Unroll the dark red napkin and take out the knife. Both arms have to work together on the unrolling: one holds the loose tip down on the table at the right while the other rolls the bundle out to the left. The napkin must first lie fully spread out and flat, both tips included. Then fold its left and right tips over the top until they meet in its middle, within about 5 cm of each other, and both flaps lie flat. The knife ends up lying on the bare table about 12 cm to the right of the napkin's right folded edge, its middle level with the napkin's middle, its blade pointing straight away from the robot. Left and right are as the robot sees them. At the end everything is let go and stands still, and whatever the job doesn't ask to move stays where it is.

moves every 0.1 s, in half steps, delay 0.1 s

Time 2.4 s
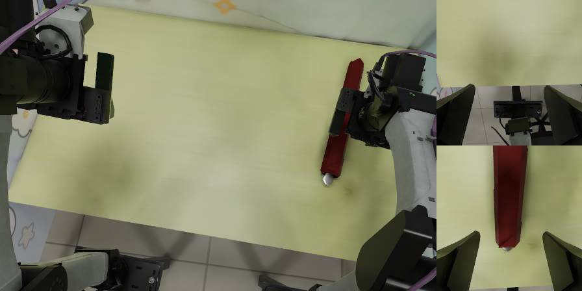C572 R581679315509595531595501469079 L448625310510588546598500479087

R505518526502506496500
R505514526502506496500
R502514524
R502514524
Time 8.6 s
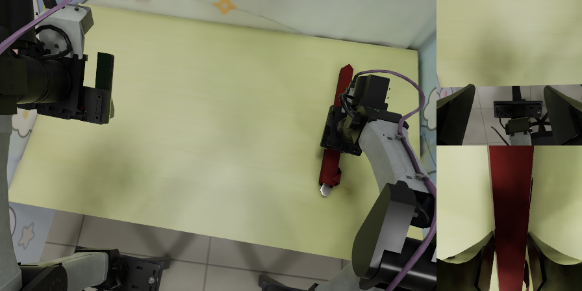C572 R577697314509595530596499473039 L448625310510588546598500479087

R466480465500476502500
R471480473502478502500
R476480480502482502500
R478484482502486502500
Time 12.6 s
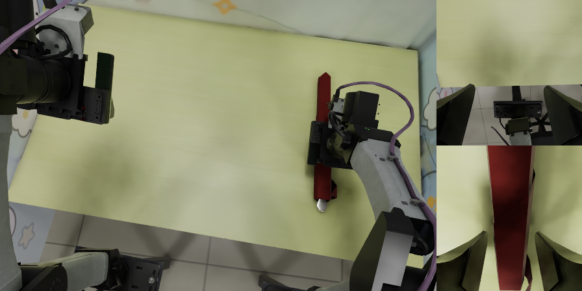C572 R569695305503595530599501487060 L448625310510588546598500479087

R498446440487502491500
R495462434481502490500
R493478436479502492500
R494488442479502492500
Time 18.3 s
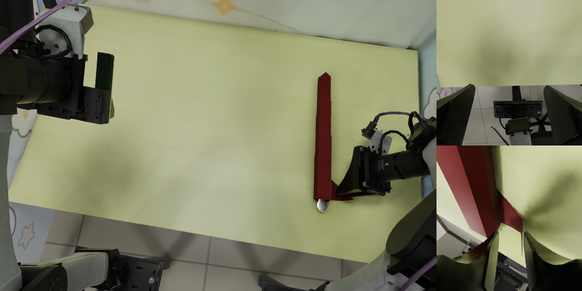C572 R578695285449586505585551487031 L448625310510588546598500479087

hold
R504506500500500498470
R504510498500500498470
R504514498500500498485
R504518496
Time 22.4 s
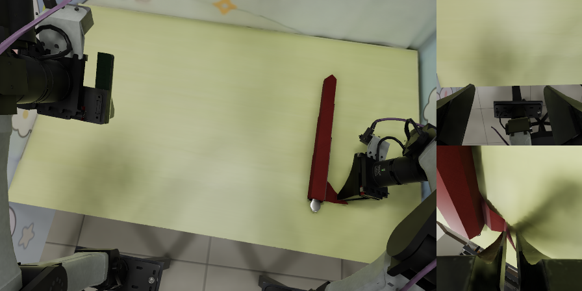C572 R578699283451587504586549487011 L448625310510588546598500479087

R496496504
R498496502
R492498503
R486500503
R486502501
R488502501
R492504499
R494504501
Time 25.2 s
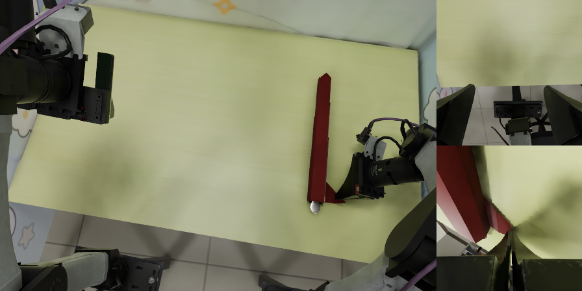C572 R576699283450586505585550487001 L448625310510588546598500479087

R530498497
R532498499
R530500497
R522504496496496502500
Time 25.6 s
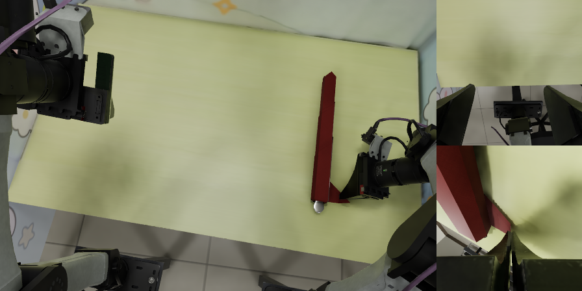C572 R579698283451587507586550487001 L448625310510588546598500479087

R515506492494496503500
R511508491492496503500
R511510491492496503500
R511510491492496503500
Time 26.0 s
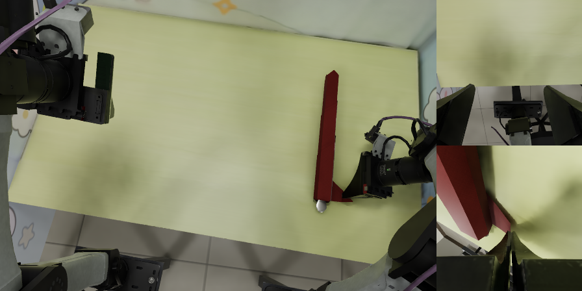C572 R580697284451587508586550488001 L448625310510588546598500479087

R511512491492498503500
R509510491494498503500
R505506491
R503502494
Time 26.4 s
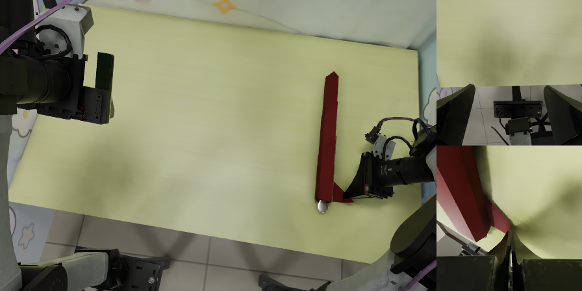C572 R581698283449586506585551487001 L448625310510588546598500479087

R502500496
R502502496
hold
hold
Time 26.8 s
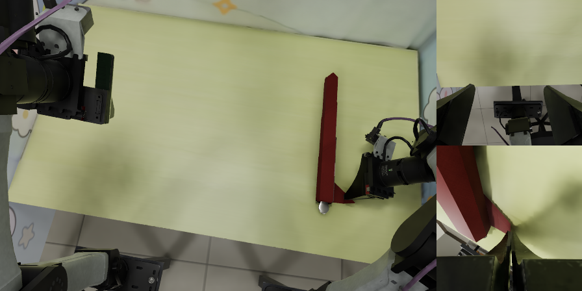C572 R581698283450586505585551488001 L448625310510588546598500479087

hold
hold
R506496497 L508514499499498506500
R512492497 L514528501499498514500
R498474500 L520538500500496520500
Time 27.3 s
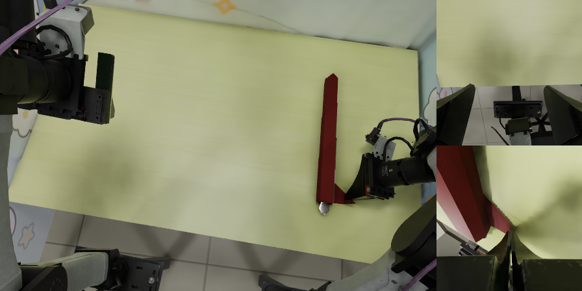C572 R582698283449586505585551487001 L448627310509589545598500479087

R480460504 L520536500502492522500
R461444508500500496500 L514526503508488523500
R449426509501500492500 L510524503511486525500
R437410514503500486500 L508526503511486525500
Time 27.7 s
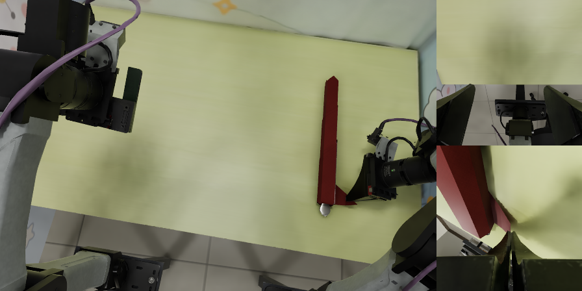C572 R581696282450586503585550487001 L453635310501591541597510477087

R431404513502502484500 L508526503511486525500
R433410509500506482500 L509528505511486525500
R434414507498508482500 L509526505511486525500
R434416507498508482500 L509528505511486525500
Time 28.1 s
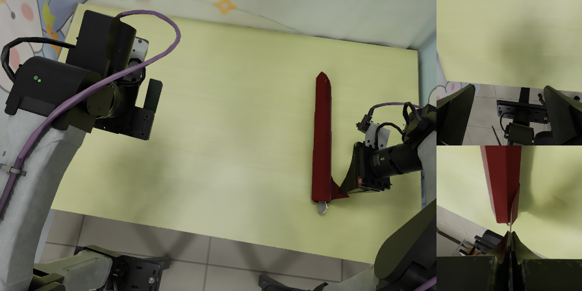C572 R572684284457590502590543490001 L457641309489591541595521478087

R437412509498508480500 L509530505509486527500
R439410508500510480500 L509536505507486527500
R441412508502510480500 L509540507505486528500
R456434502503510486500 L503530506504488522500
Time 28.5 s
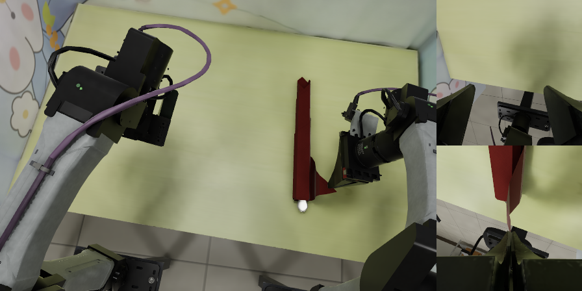C572 R563673286465594500593535490000 L461646309479588542593532481087

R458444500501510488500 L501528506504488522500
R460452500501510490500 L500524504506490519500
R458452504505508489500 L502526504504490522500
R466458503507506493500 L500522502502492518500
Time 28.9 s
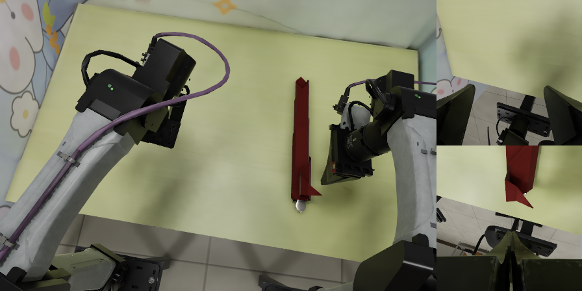C572 R557667287470595498595529488000 L462650309471586542591539484087

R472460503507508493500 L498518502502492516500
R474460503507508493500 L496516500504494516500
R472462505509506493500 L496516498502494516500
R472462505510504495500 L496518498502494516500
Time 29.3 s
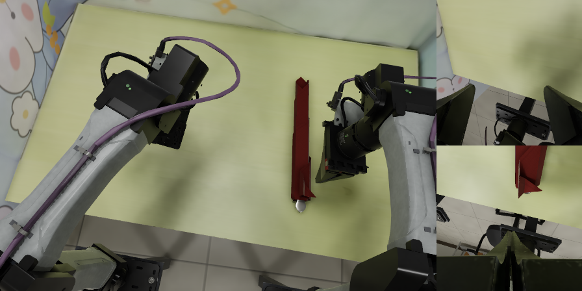C572 R554664287473596497595527487000 L464652310467584542589543485087

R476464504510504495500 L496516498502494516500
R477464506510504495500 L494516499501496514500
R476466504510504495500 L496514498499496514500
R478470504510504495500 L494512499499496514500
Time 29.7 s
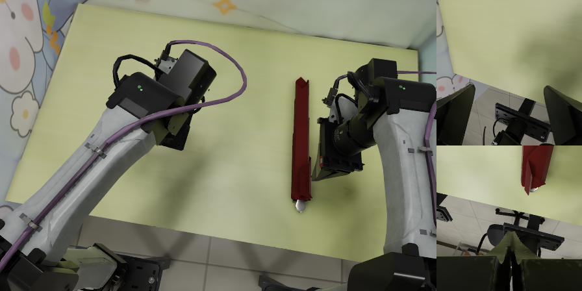C572 R552662287474596497596526487000 L465654310464583542588545486087

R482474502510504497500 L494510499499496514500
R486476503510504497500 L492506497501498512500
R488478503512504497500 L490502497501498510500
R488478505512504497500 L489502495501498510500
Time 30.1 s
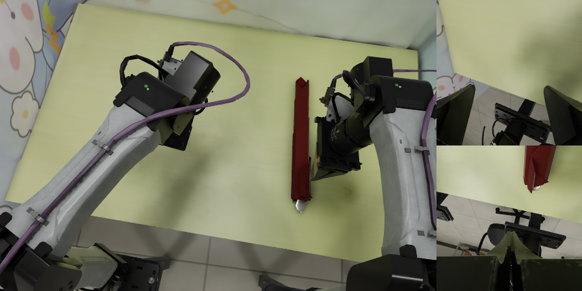C572 R551661287475597496596525486000 L465655310462583542588546487087

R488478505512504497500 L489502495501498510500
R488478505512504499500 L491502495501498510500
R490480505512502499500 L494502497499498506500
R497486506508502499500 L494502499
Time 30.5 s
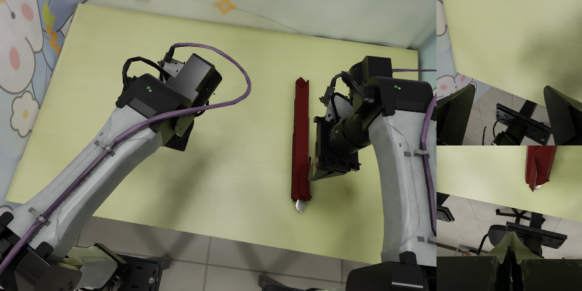C572 R550659287475597498596524486000 L465655310460581543586549488087

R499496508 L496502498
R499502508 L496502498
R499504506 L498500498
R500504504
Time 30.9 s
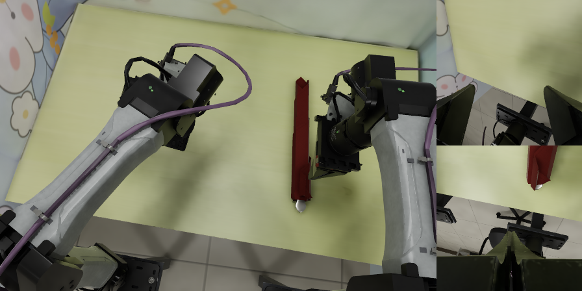C572 R549658287476597501596524486000 L465656310459581543586550488087

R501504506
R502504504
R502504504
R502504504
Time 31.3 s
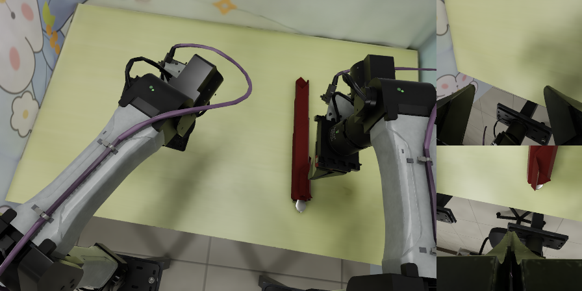C572 R549658287476597501596524486000 L464656310459581542586550488087

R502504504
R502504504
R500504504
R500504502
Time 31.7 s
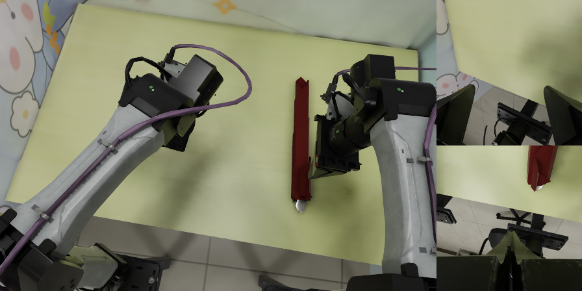C572 R549658288476597501596524486000 L464656310458581542586550488087

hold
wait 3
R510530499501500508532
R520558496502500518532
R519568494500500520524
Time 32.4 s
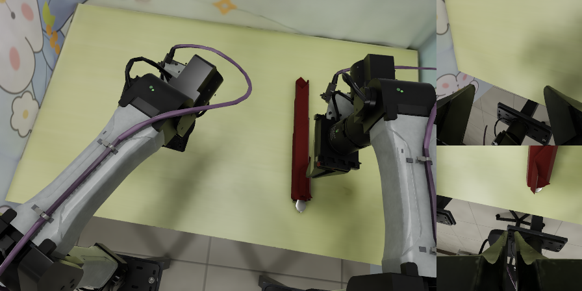C572 R550660288475597502596525486019 L464656310458581542586550488087

R522574496505500526500
R517574504509496529500
R512570503509496529500
R508568503507496527500
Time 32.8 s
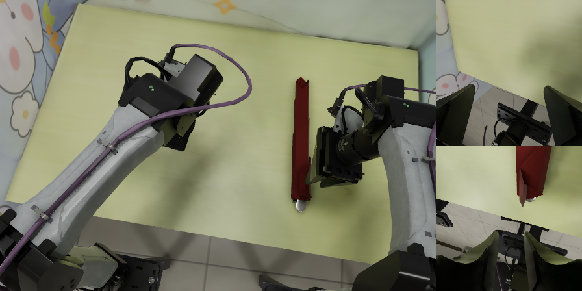C572 R555671286467594501593533484032 L464655310459581542586550488087

R502560504509496525500
R498554502509496525500
R496536500506498519500
R488530501506498516500
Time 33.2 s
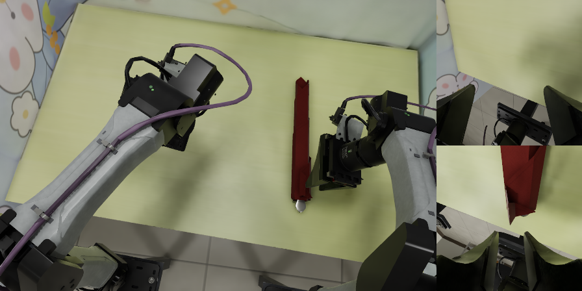C572 R557680286459591503590541485032 L464655310459581542586550488087

R482526500505498512500
R477528494501498510500
R479520492499500510500
R479518494499500510500
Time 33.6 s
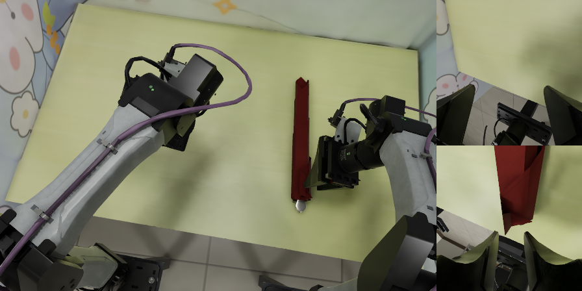C572 R557684287457590505589543487032 L464655310459581542586550488087

R477518494499500510500
R475520492497500510500
R473522491497500510500
R473522491497500510500
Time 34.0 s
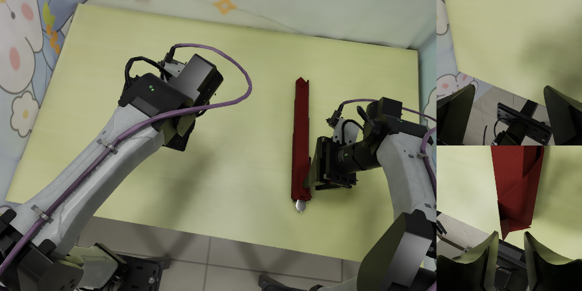C572 R556686288457590506589543488032 L464655310459581542586550488087

R475516491497502510500
R477510490495502511500
R479506490495504511500
R479504490495502511500
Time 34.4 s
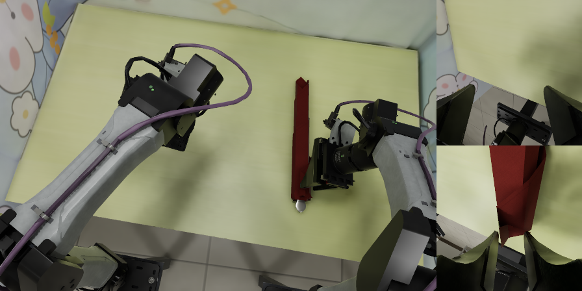C572 R556688288457590506590543489032 L464656310459581542586550488087

R479504488495502511500
R479504488495502511500
R483504488495502509500
R489500493497502506500
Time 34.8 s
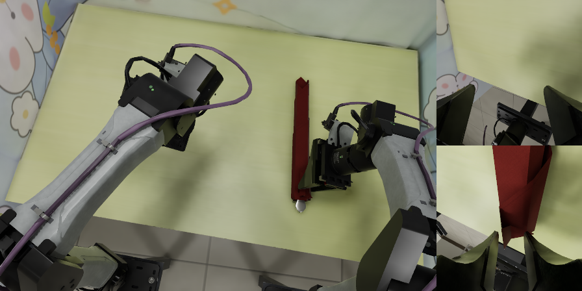C572 R554689287455589505588545488032 L464656310459581542586550488087

R494500497
hold
hold
hold
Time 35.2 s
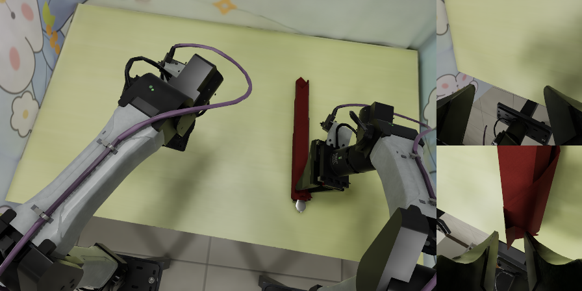C572 R553689287453588505587547487032 L464656310459581542586550488087

hold
R500500498500500498468
R500500498500500498468
R500500500500500498484
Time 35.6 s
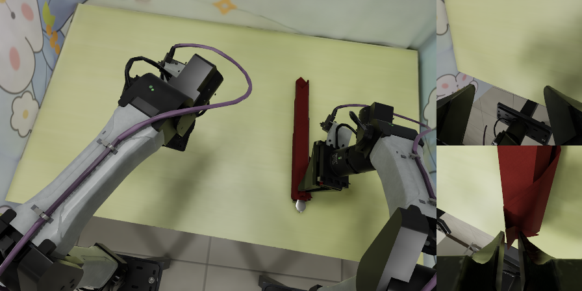C572 R553689287453588505587547487013 L464656310459581542586550488087

R502498500500500498492
R508478499500500496492
R512458499499500492492
R510432499498500484492
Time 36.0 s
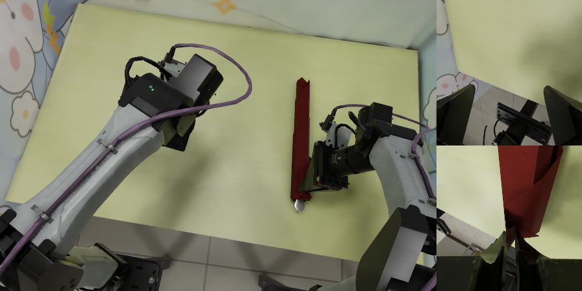C572 R553689287453588505587547487010 L464656310459581542586550488087

R508410499498500476492
R498398498497500470492
R489394495497500468492
R485400489495502470492
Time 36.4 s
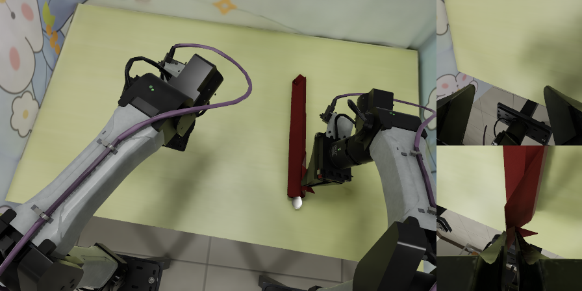C572 R552680289461592503591539488010 L464656310459581542586550488087

R485406487495504470492
R497430486496506476492
R507450485498506484492
R514466484499506488492
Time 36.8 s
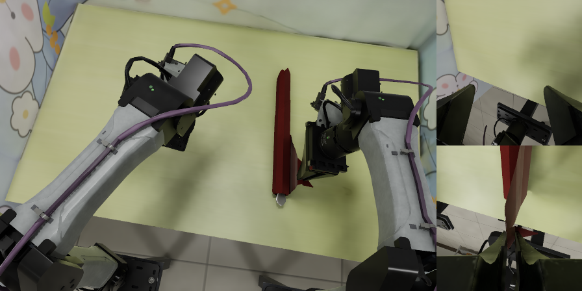C572 R547670290470595501595530488010 L464656310459581542586550488087

R514472484499504490492
R513472489501504492492
R513472489501502492492
R511474489501502494492
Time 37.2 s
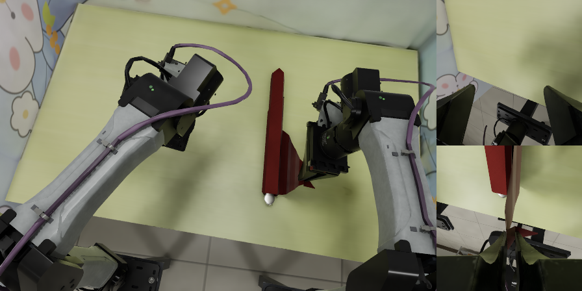C572 R548669289472596500595528486010 L464656310459581542586550488087

R507482491
R504490496
hold
hold
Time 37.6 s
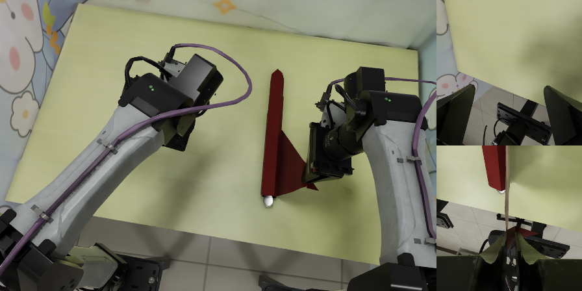C572 R549666287474597501596526486010 L464656310459581542586550488087

R500502504
R500502504
R500502504
R500502504
R500502504
R500502504
R500502504
R500502504
R524520500502500504492
R548536497503500508492
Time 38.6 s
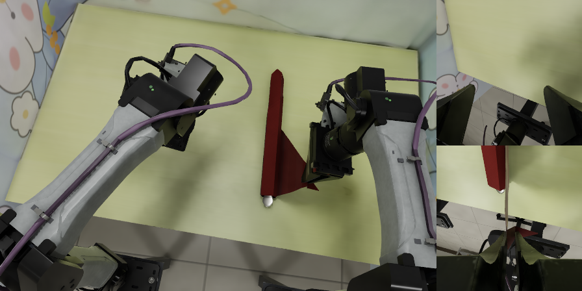C572 R549666287474597501596526486010 L464656310459581542586550488087

R556542496503500508492
R554550496503496512492 L528512495504502500500
R546554499503492514492 L556522492506504497500
R548562499504492516492 L577532488508504497500
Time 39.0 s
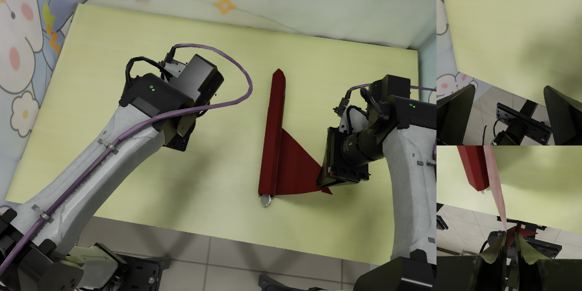C572 R558669285473596502595527483010 L466656310459581542586550487087

R546572501504492516492 L585536489512502495500
R542578500504492518492 L584534491514500495500
R536580500504492518492 L584530495517498492500
R522562502503494514492 L559518502516496494500
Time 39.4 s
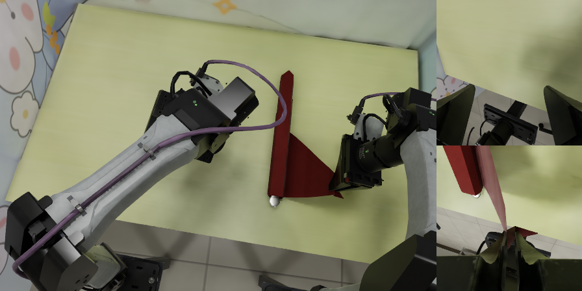C572 R567676284468595502594531484010 L479662306463581544586549483087

R520564502503494514492 L561516504517496494500
R520568502506494516492 L565516503517496494500
R530580499504496518492 L580524500517498494500
R520568500504496516492 L561518502516500496500
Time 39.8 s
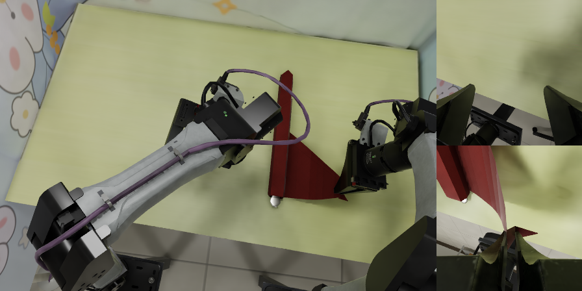C572 R572683284465594502592535485010 L490666305465581547587547484087

R510558501503496514492 L561518502516498496500
R500552502505496512492 L564518501517498494500
R500556500503498514492 L580522500519500494500
R498552500503498512492 L558520498516500496500
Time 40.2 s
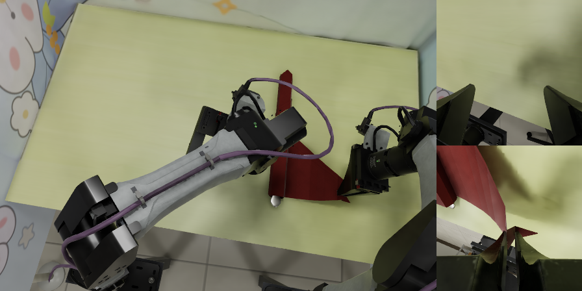C572 R575689284463593503592537486010 L500670304467580551588546485087

R498548500503498512492 L558520500516500496500
R494544501503498510492 L564518501516498496500
R494544499503498510492 L577520502517500494500
R492542499503500510492 L560520498514500497500
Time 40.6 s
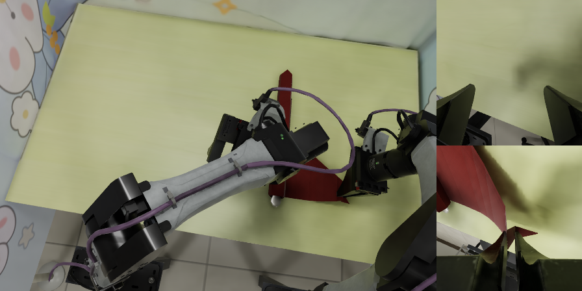C572 R576692284462592503591538486009 L511674303470578554589544486087

R492538499503500510492 L546518497514500499500
R492536499503498510492 L538512502514498499500
R492536499501498510492 L541510504514500499500
R492536499501498510492 L534510501512500501500
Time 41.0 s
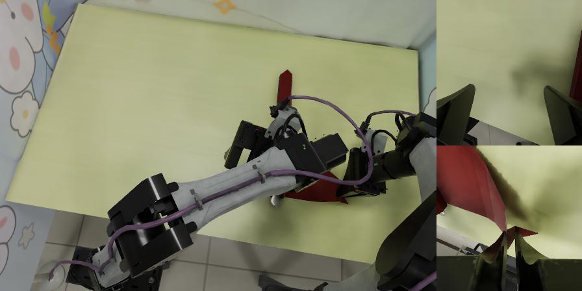C572 R576694284462592503591538486009 L519678301472577557589543486087

R490534499501500510492 L528508499510500501500
R490532497501500510492 L520506502510500501500
R490530497501500510492 L516506500510500503500
R490532497501500510492 L514506501508500503500
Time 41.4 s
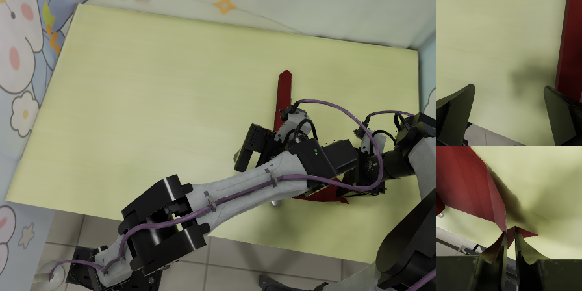C572 R576695284462592503591538487009 L524679301473577558590542486087

R490532497501500510492 L516506500508500503500
R490532497501500510492 L516506500508500503500
R489530495501500510492 L508504499509500505500
R489530495501500510492 L502502500507500505500
